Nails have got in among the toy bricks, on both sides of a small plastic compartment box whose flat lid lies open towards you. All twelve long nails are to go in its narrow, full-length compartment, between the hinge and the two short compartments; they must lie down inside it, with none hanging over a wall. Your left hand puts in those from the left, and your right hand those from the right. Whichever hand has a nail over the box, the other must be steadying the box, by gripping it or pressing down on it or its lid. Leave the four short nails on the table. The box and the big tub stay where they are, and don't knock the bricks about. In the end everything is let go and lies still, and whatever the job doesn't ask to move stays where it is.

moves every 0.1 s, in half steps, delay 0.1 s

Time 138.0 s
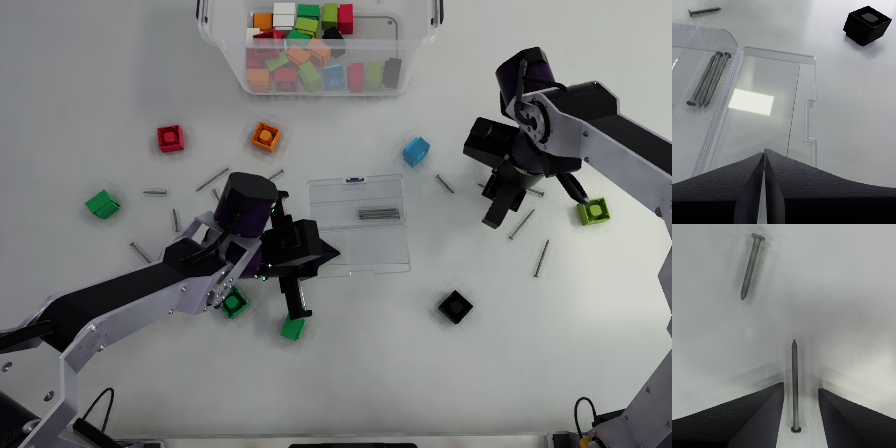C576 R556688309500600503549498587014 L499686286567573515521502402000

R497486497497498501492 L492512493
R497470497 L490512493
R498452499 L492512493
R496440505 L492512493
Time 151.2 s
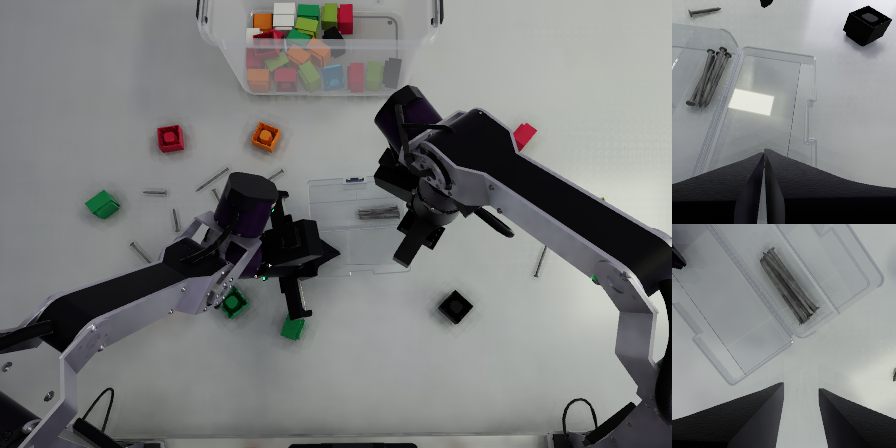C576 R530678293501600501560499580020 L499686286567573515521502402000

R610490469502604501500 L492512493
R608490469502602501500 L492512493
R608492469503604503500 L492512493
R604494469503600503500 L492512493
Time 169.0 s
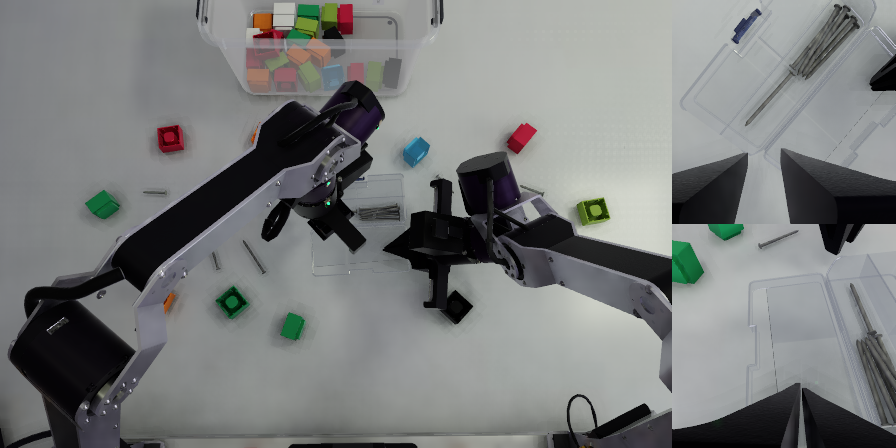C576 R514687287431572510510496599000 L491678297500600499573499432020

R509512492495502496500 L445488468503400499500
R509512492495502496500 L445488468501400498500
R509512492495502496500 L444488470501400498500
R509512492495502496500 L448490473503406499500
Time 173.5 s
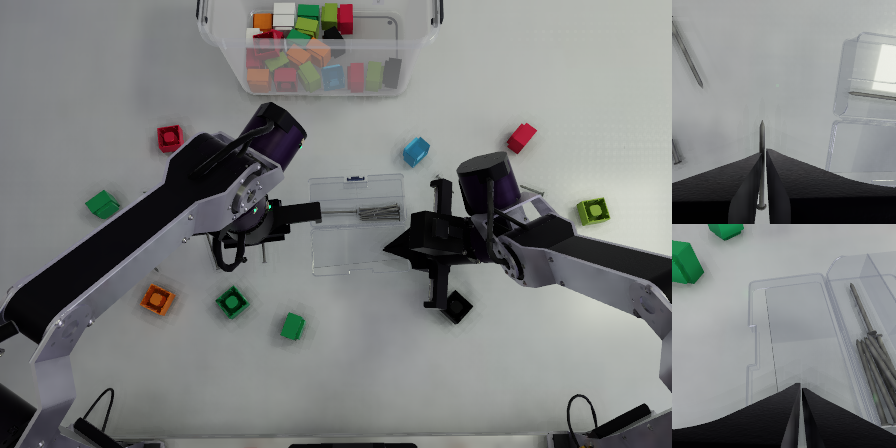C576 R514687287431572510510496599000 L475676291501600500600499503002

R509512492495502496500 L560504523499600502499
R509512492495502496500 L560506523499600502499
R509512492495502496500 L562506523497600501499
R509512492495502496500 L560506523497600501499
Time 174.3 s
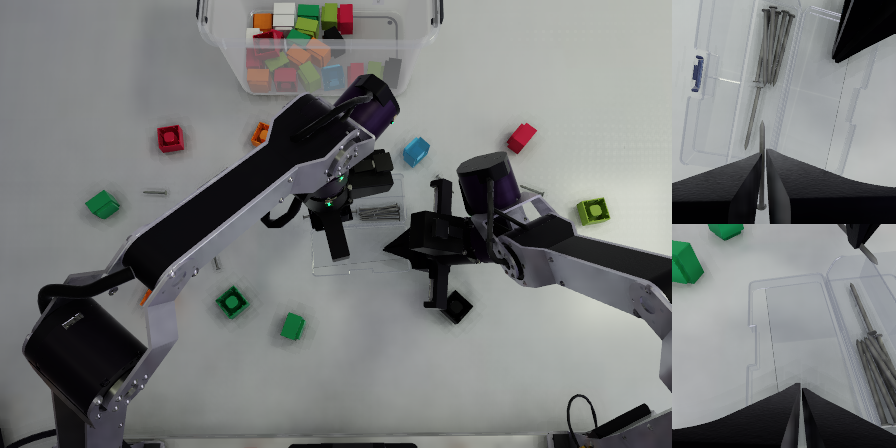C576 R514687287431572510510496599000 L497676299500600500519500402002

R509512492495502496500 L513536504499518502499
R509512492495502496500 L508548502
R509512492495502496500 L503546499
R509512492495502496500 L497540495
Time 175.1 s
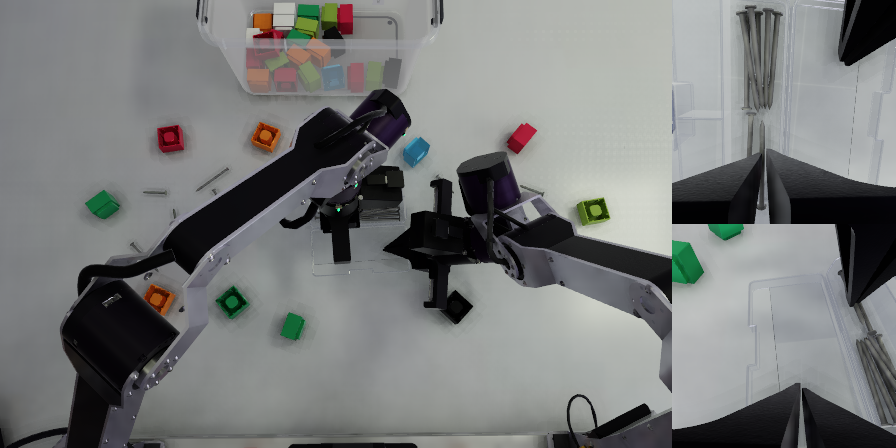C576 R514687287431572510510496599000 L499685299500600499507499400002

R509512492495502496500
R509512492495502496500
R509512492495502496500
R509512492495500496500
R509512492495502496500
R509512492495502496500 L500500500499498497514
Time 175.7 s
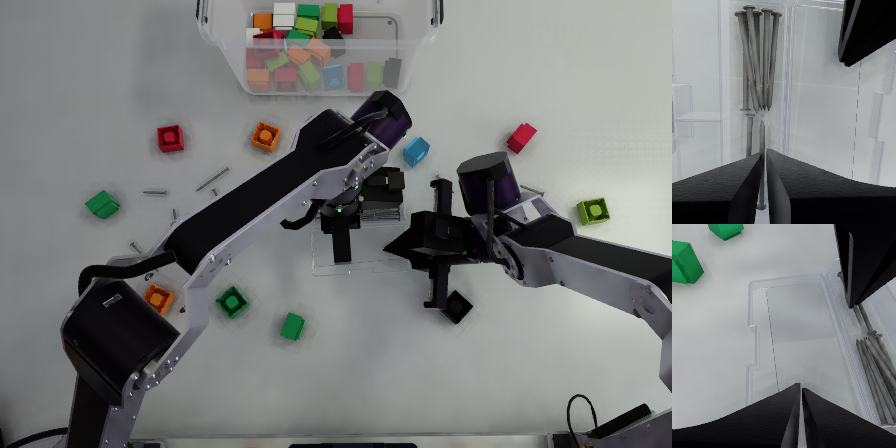C576 R514687287431572510510496599000 L499686299500600500507500400002

R509512492495502496500 L499500502499498497509
R509512492495502496500 L499476502500500500505
R509512492495502496500 L500454500
R509512492495502496500 L489448503501480498510
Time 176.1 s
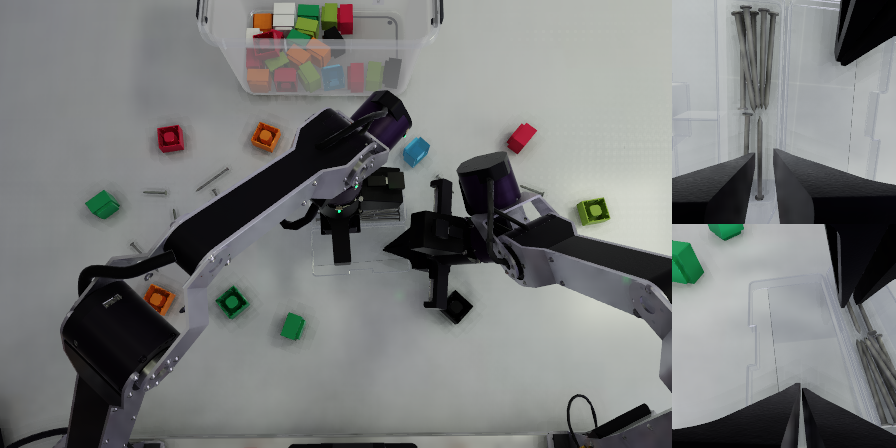C576 R514687287431572510510496599000 L499684299499600499507499400011

R509512492495500496500 L475454507501462498510
R509512492495502496500 L448470507501432498506
R509512492495502496500 L427480511501408498500
R509512492495502496500 L415490511500400500500
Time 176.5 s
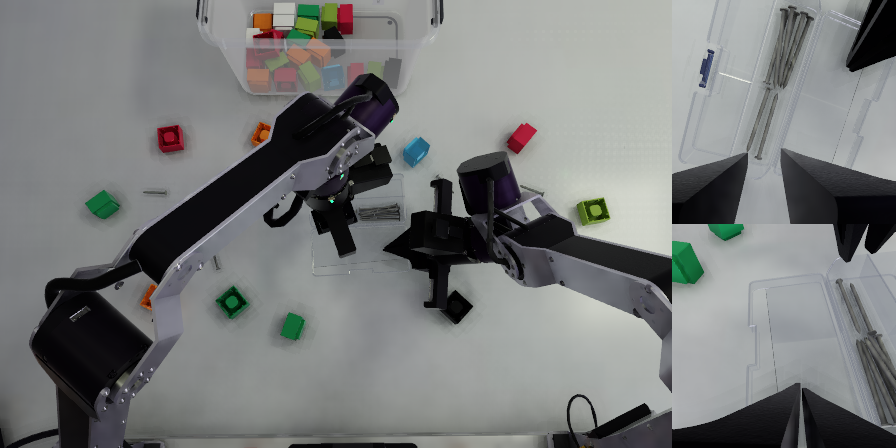C576 R514687287431572510510496599000 L494677300500600499541500409020

R509512492495502496500 L415494511500400500500
R509512492495502496500 L415496509500400500500
R509512492495502494500 L415496509501400498500
R509512492495502496500 L415496509501400498500
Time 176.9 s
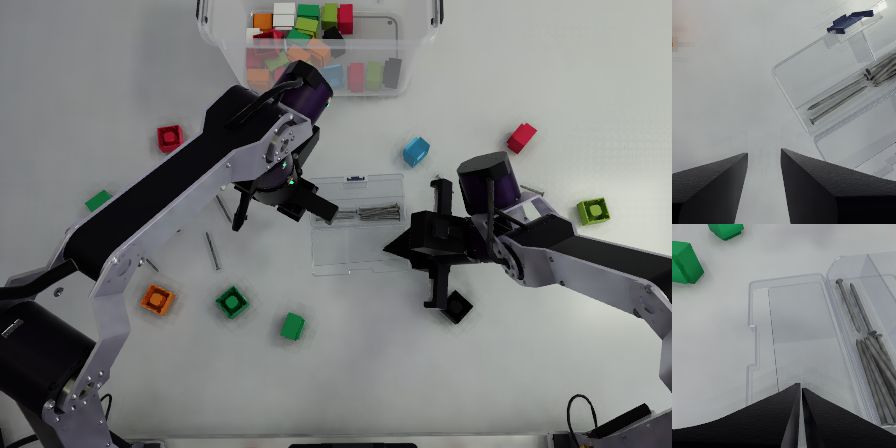C576 R514687287431572510510496599000 L479677302500600499591500459020

R509512492495502496500 L415496509500400500500
R509512492495502496500 L420498509500404500500
R509512492495502494500 L424500510501408498500
R509512492495502494500 L441504507501434498500
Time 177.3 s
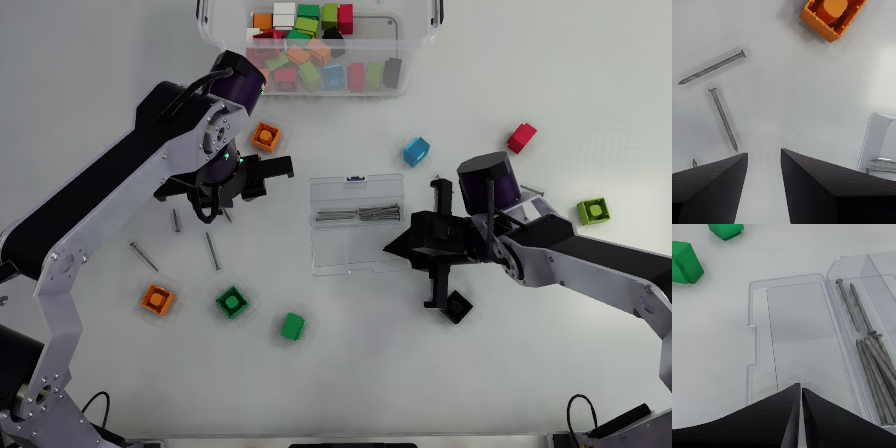C576 R514687287431572510510496599000 L463677304500600499596500527020

R509512492495502496500 L459508504500460500500
R509512492495502496500 L480506502500480500500
R509512492495502496500 L494502500500494500500
R509512492495502496500
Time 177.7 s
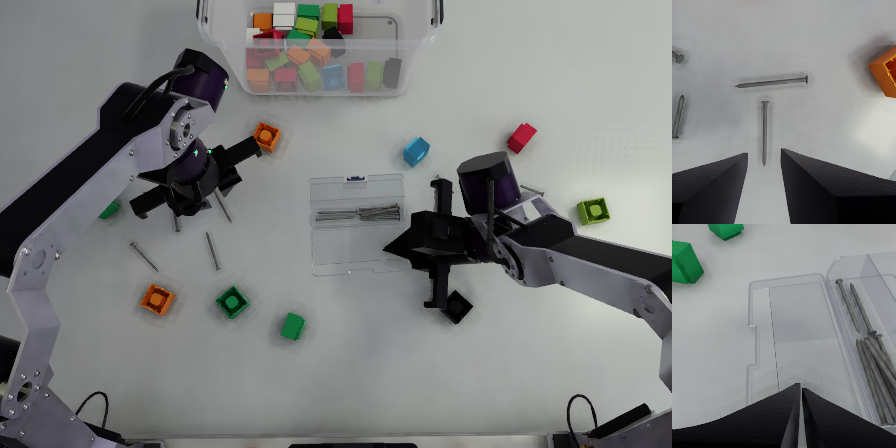C576 R514687287431572510510496599000 L457678304500600499587500550020

R509512492495502496500
R509512492495502496500
R509512492495502496500
R509512492495502496500
R509512492495502496500
R509512492495502496500 L496522505
R509512492495502496500 L495546511
R509512492495502496500 L492556506
R509512492495502496500 L492554498496498501500
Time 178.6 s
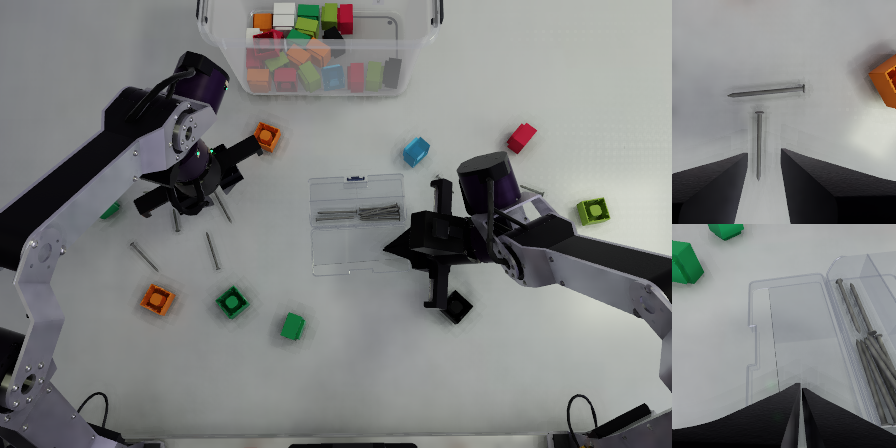C576 R514687287431572510510496599000 L456682306501600501586498551020

R509512492495502496500 L495536496
R509512492495502496500 L497522497
R509512492495502496500 L499512497
R509512492495502496500 L500508500
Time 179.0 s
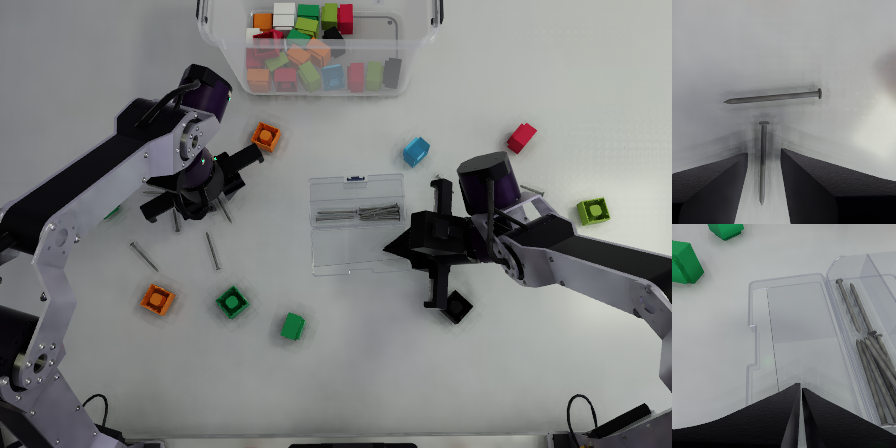C576 R514687287431572510510496599000 L456688306501600500586499551020

R509512492495502496500 L500504500498500499480
R509512492495502496500 L500504500498500499480
R509512492495502494500 L498488499498500499492
R509512492495502496500 L499472497
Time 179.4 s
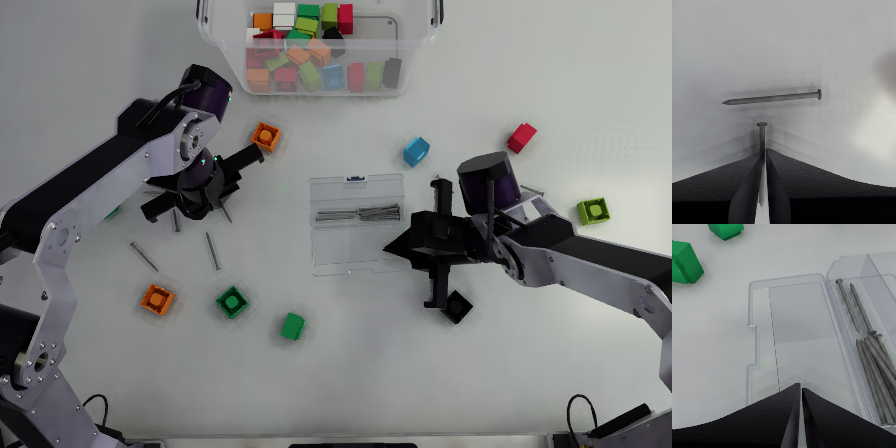C576 R514687287431572510510496599000 L456688306501600500586499551002

R509512492495500496500 L500454500
R509512492495502496500 L501442504
R509512492495502496500 L503458505
R509512492495502494500 L503478505
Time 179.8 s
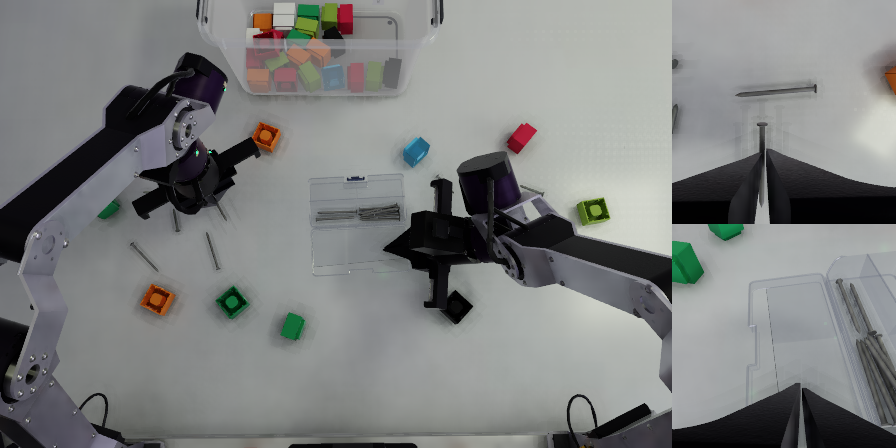C576 R514687287431572510510496599000 L455681306500600499586500551002

R509512492495502494500 L500494500
R509512492495502496500
R509512492495502496500
R509512492495502496500
R509512492495502494500
R509512492495502494500
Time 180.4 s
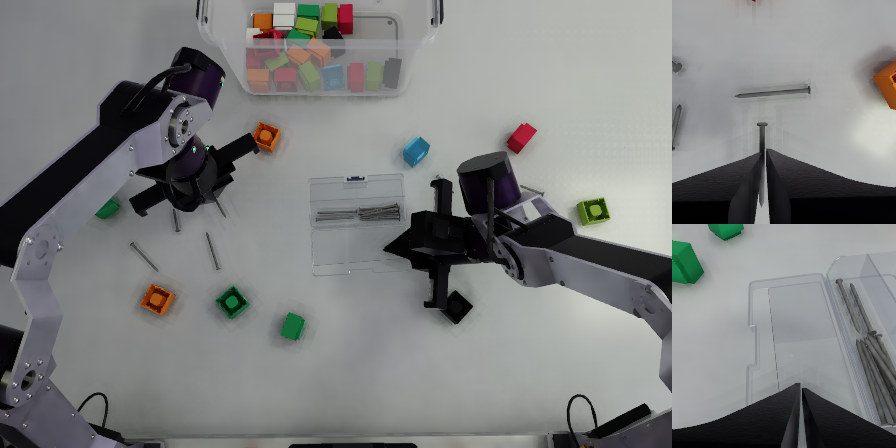C576 R514687287431572510510496599000 L456680306501600499586500551002

R509512492495502496500
R509512492495502496500 L515488498502520501499
R509512492495502496500 L528480498502538501499
R509512492495502494500 L555480498503570499499
R509512492495502494500 L577486495503594499499
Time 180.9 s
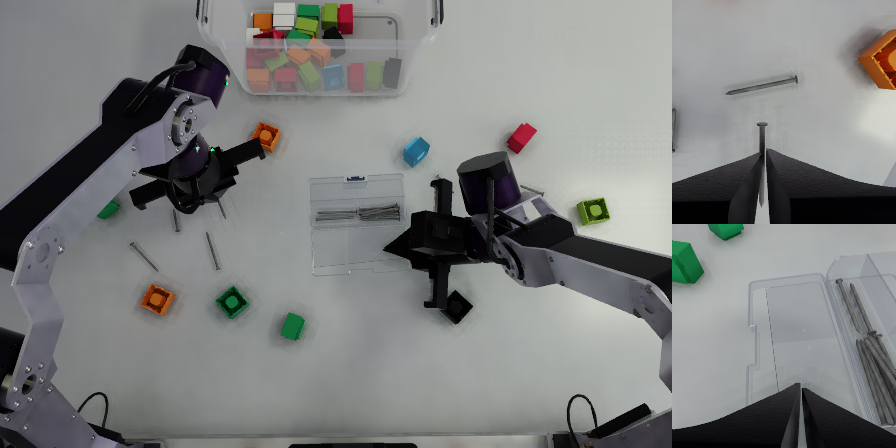C576 R514687287431572510510496599000 L458677306501600500594499534002

R509512492495502496500 L586494491500600500499
R509512492495502496500 L589500490499602502499
R509512492495502496500 L589504490500602500499
R509512492495502496500 L587504489500600500499
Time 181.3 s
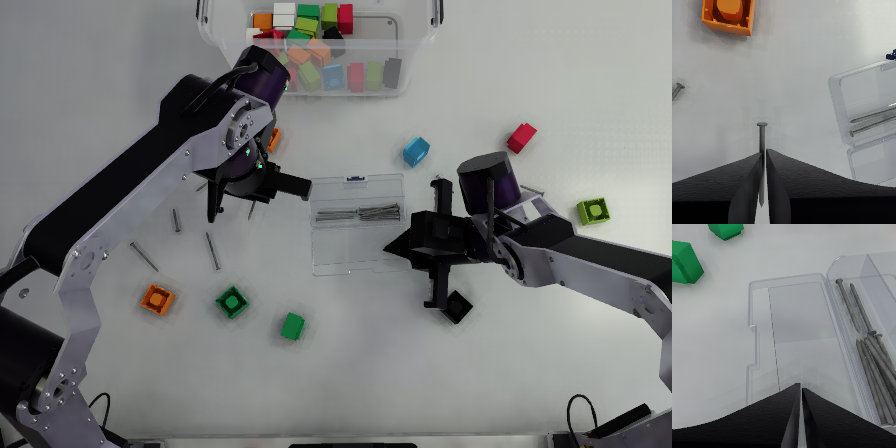C576 R514687287431572510510496599000 L474675304501600500593499464002

R509512492495502494500 L587504489499600502499
R509512492495502496500 L587504489499600502499
R509512492495502496500 L585506489500596500499
R509512492495502494500 L579510489500592500499
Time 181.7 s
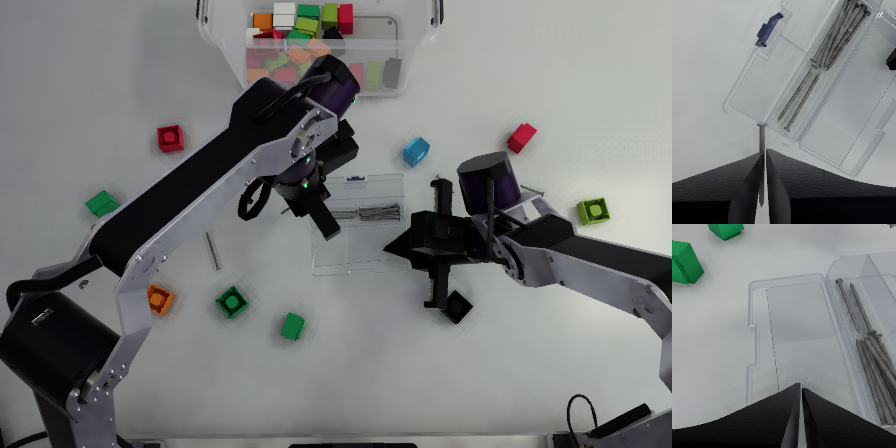C576 R514687287431572510510496599000 L489675302501600500547500412002

R509512492495502496500 L559516491499564502499
R509512492495502496500 L542520494499540502499
R509512492495502496500 L520536496499520502499
R509512492495500496500 L508548496500506500499
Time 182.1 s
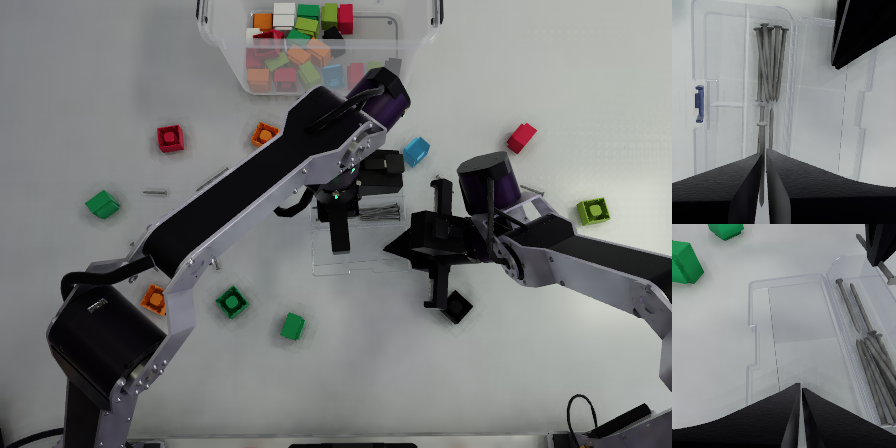C576 R515687287431572510510496599000 L499678301501600500508500400002

R509512492495502496500 L501546496
R509512492495502496500 L497538495
R509512492495502494500 L501522498
R509512492495502494500 L502510501
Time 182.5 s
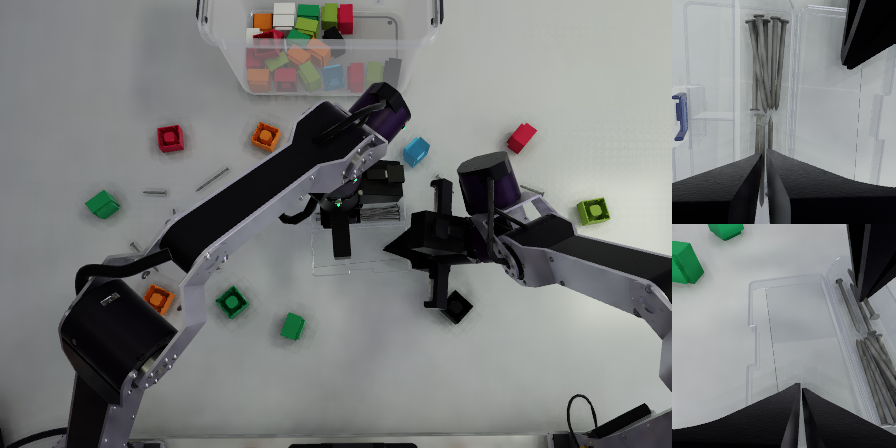C576 R515687287431572510510496599000 L500684300501600500507500400002

R509512492495502496500 L502504501
R509512492495502494500
R509512492495502494500 L503504499
R509512492495502496500 L503504499
R509512492495502496500
R509512492495502494500
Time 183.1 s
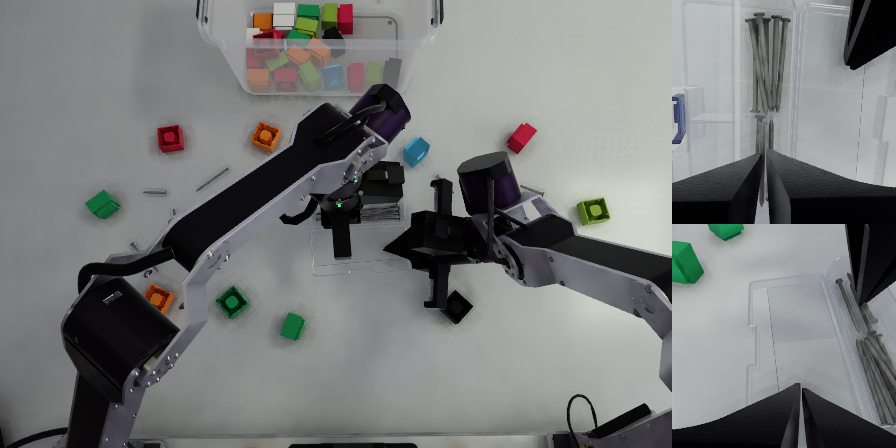C576 R515687287431572510510496599000 L500685300501600500507500400002

R509512492495502494500
R509512492495502494500
R509512492495502496500 L500500500499500502514
R509512492495502496500 L500498500499500502509
R509512492495502494500 L500478500499500502505
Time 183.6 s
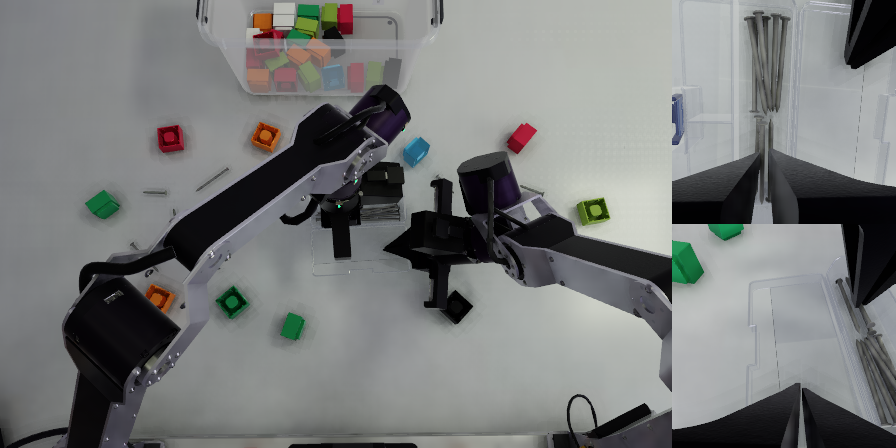C576 R515687288431572510510496599000 L500685300500600500507500400008

R509512492495502494500 L498456499
R509512492495500496500 L488452498503482499510
R509512492495502496500 L474456496503466499510
R509512492495502496500 L444468485500438500506
